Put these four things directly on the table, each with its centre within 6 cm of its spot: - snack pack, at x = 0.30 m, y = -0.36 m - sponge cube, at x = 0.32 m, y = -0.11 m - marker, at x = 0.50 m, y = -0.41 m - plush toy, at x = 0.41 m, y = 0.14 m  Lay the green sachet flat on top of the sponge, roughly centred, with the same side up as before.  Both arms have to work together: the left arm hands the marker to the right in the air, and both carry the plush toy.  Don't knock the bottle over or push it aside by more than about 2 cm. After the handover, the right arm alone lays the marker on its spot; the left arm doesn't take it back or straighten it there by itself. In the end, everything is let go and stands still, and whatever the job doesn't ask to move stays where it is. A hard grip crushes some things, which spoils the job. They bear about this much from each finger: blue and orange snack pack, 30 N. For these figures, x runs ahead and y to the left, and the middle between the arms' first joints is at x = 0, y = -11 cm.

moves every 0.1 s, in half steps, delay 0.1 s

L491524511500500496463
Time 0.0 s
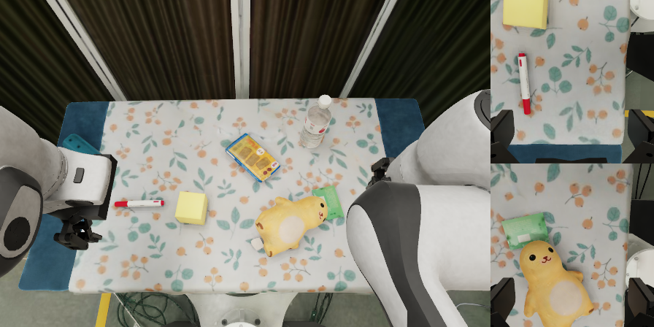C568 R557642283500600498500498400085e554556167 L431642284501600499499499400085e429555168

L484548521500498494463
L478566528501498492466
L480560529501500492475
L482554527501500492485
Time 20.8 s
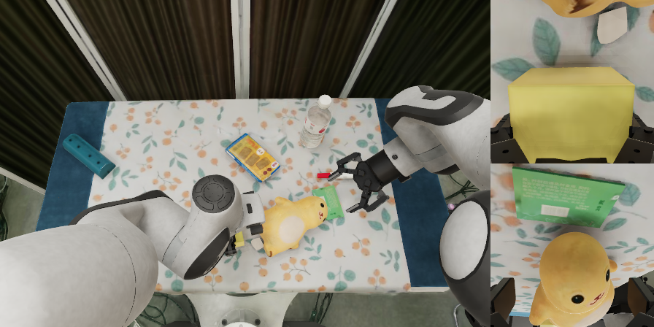C568 R556696308432565467542498409084e568566253 L485704286500600499521499402066e444553227

R492506499 L500514502
R494506500502500502500 L500514502
R494506500 L500516502
R494506502502500502500 L502512502
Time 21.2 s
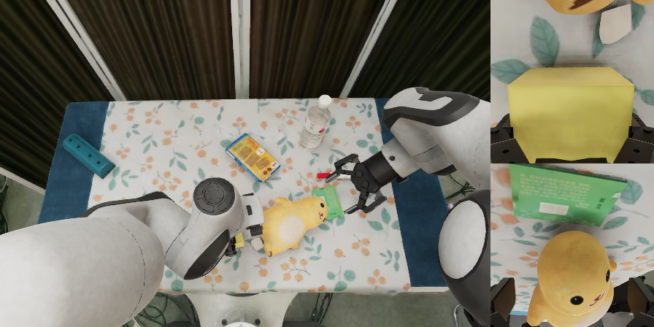C568 R554697307431565467543499410084e568567253 L485707286500600499521499402065e446554230

R496504502 L502506502
R498502504
R498502504
R498502504
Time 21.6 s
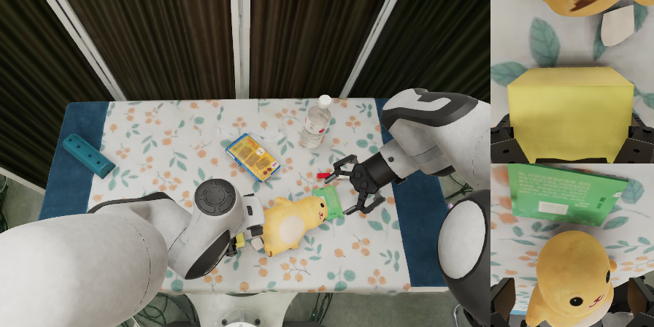C568 R554697307431565466543499410084e568567253 L485708286500600499521499402065e446555231

R500502504
hold
hold
hold
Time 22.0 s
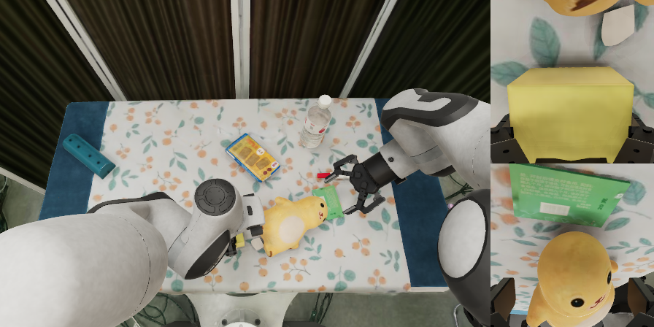C568 R554698307431564467543499410084e568567254 L485708286500600500521499402065e446555231

hold
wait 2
L498500500500500500521
L500500500500500500521
L500472500500500500521
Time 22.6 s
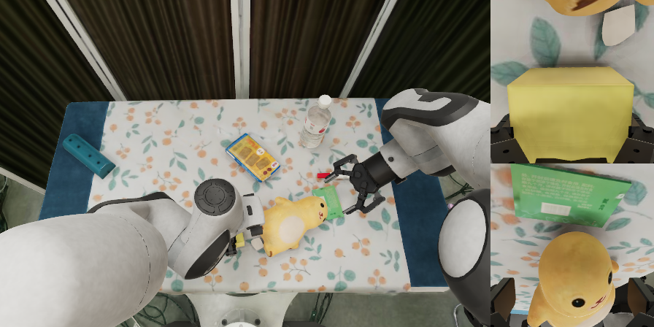C568 R554698307431564467543500410084e568567254 L485708286500600500521500402068e446554230

L500444500500500500513
L504426498
L510432499
L532454506500496498500
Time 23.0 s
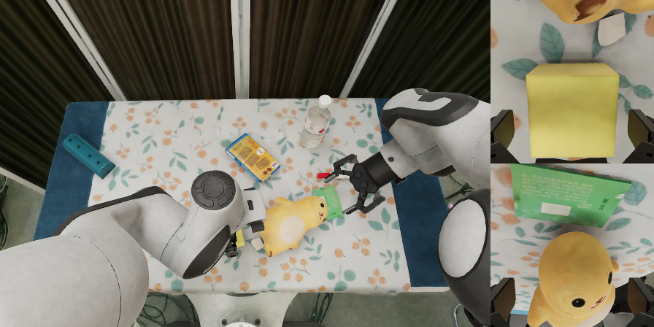C568 R554698307431564467543500410084e568567254 L486697287500600500521500402085e442551222

L549464512500492494500
L563478513501492492500
L565486513501492492500
L565490517502492494500
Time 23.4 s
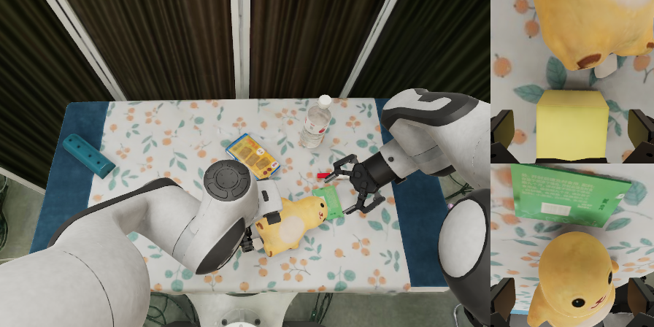C568 R554698307431564467543500410084e568567254 L496690289504600502526501404085e442550219

L567488517502492494500
L565488517501492492500
L563488517501494492500
L563488517501494492500
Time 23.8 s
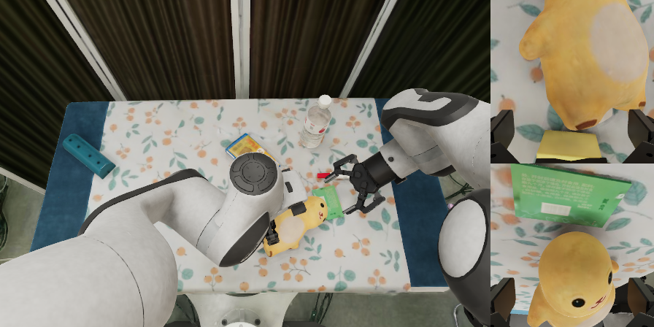C568 R554698307431564467543500410084e568567254 L510687293509599504532501405085e445552222

L565486517502492494500
L567486517500492494500
L563490517500492494500
L537494511500496496500
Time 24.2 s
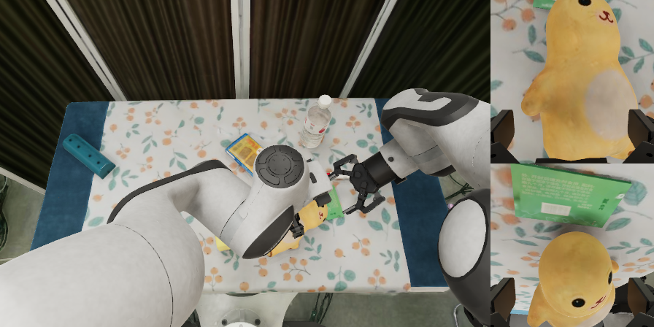C568 R554698307431564467543500410084e568567254 L523684297514599506537501407085e449553226

L529496508500496498500
L531494508500496496500
L541494511500496496500
L528498506
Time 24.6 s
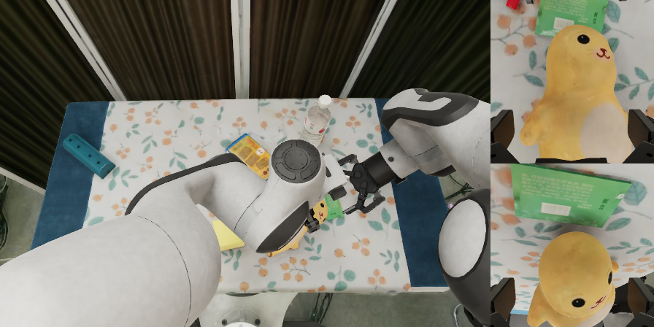C568 R554698307431564467543500410084e568567254 L530682299516598507540500408085e451555228

L518504505500498498500
L516506505
L518510505
L516510505500498498500
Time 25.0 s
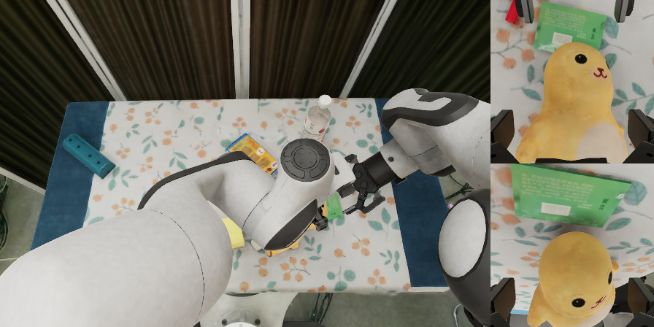C568 R554698307431564467543500410084e568567254 L534683300518598508541500409085e453556230

L514508505
L512508503
L514508503500498500500
L510504505
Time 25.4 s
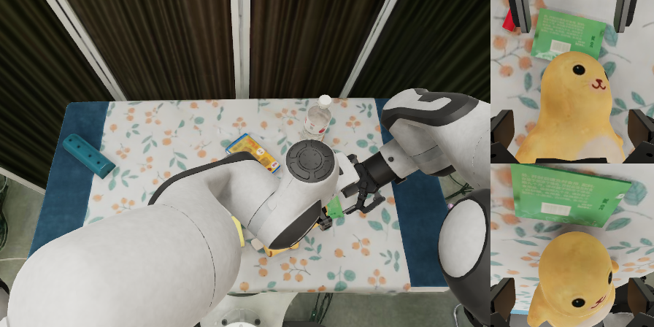C568 R554698307431564467543500410084e568567254 L537684300518598508542500409085e455557231

L502502502
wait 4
R494506498 L504508500
R490510493 L508514503
R489514491 L510520503
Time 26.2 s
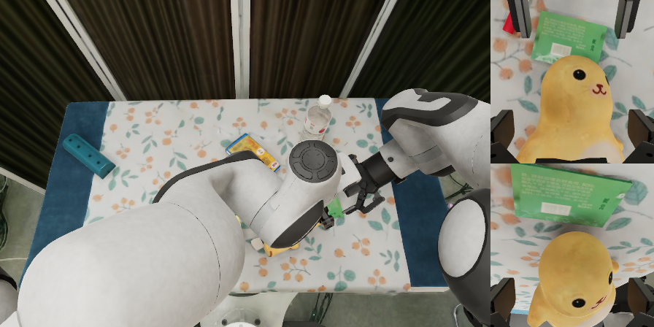C568 R553698307431564467543499410084e568567254 L538685301518598508543500410085e456558232

R491514491 L510520505
R490512493 L508518503
R490512493 L510516503
R488512495 L508518503
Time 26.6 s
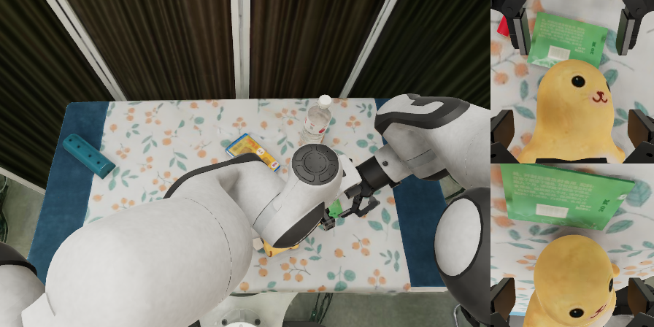C568 R551701305431564467543499410084e568568254 L540689301518598508543500410085e458560235

R488512495 L506520504
R488512493 L504520504
R488514493 L506518504
R488514493 L506518502
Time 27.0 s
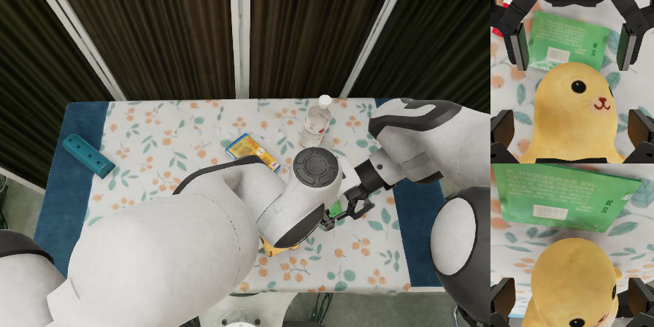C568 R549703304431564467543499410084e567568255 L540693301518598508543500410085e460562237

R488512495 L506518504
R486512493 L506520504
R488510493 L506518504
R488512493 L504518502
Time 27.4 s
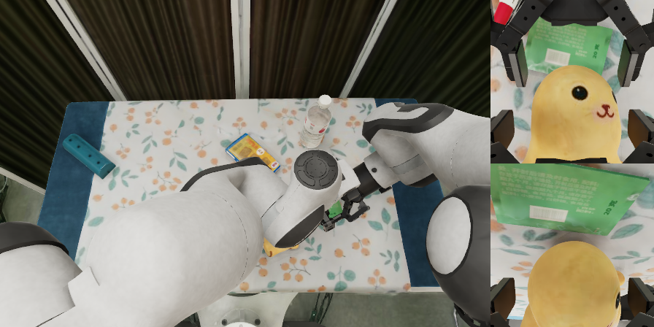C568 R546705303431564467543499410084e567568256 L541696302518598508543500410085e461564239

R494508496 L504512502
R494508498 L504510502
R492508495 L504512502
R490510495 L504516502
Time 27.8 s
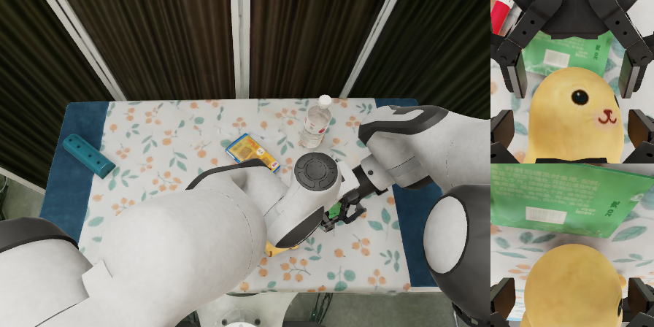C568 R545707302431564467543499410084e566569256 L542699302518598508543500410085e463565240

R490510493 L504516504
R496504498 L504508502
hold
hold
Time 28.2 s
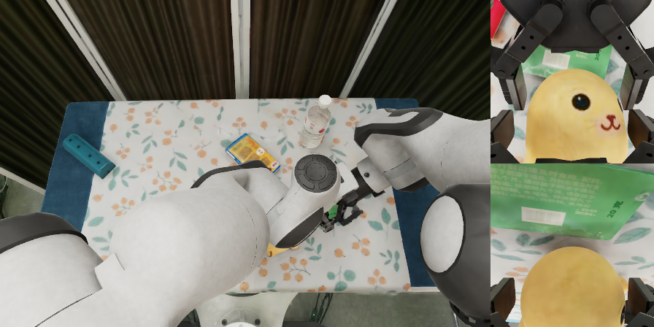C568 R543708302431564467543499410084e566569257 L542701302518598508543500410085e464566241

hold
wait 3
R500500498500500500460 L500500502500500500469
R500500498500500500460 L500500502500500500469
R500500500500500500460 L500500500500500500472
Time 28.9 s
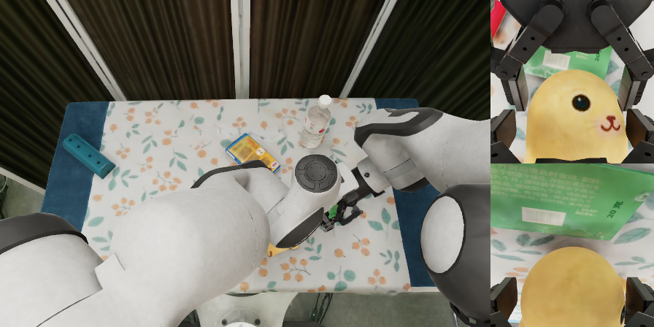C568 R543708302431564467543500410077e566569257 L542701302518598509543500410078e464566241

R500498500500500500467 L500500500500500500482
R498498498498498502475 L500500500500500500489
R498498498498498502475 L500500500500500500489
R498472498498498502475 L500472500500500500489
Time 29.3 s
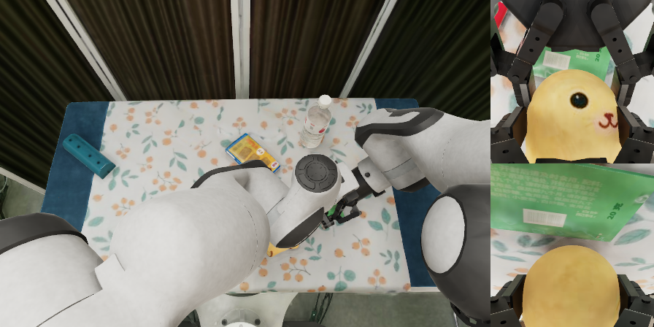C568 R543708302431564467543500410065e566568256 L542701302518598509543500410066e463566241

R498444498 L502446500
R498424498 L502424500
R498426496 L502428498
R498434496 L502436498
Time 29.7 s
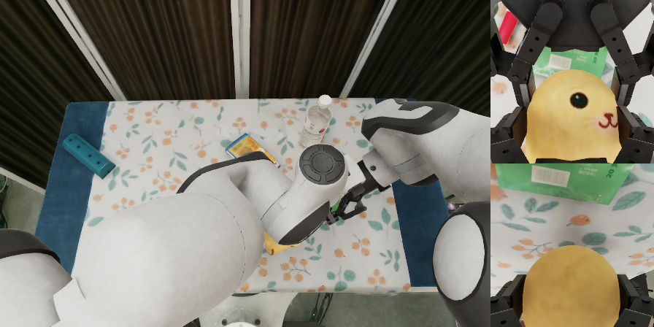C568 R543697302431564467543500410065e565564250 L542690302518598509543500410066e460562236

R500434496 L502434500
R500430496 L502430500
R500430496 L502432500
R500460496 L502462500
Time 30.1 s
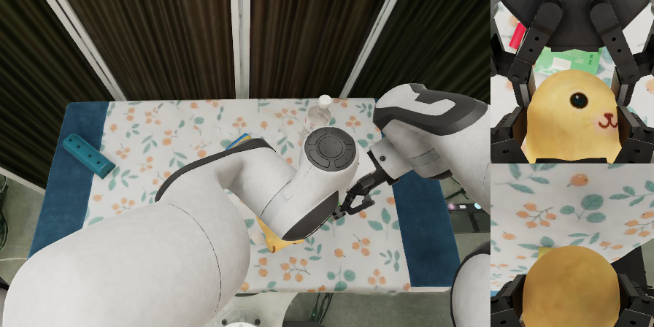C568 R543685302431564467543500410065e564559243 L542678302518598509543500410066e455557231

R500488496 L502490500
R498506496 L502508500
L502504502
R498496500 L502496504
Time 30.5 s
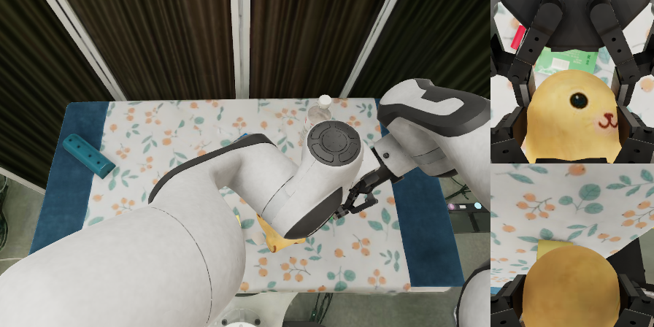C568 R543681302431564466543499410065e563557240 L542674302518598508543500410066e454556229

R498494500 L502496502
R498496500 L502496502
R498496500 L502496502
R470496502 L471496506
R441496506 L443498510
R421496508 L423498510
R427498506 L429498509
